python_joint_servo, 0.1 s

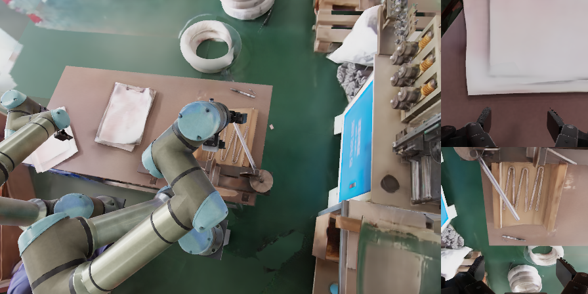R joints 45 -128 112 -95 -69 -42, 372 -288 421, 48 2 -88, -3 100 1, 88. L joints 111 -89 129 -130 -90 74, 331 509 80, 0 0 -100, 79 61 0, 70. Camera 40 -428 1130, 30 17 -94, 20 -97 -11
right.servo_j([0.784, -2.229, 1.948, -1.657, -1.211, -0.727])
right.gripper.move(0.088)
left.servo_j([1.940, -1.553, 2.244, -2.262, -1.577, 1.294])
left.gripper.move(0.070)

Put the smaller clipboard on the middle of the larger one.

left.servo_j([1.940, -1.553, 2.244, -2.261, -1.578, 1.295])
left.gripper.move(0.072)
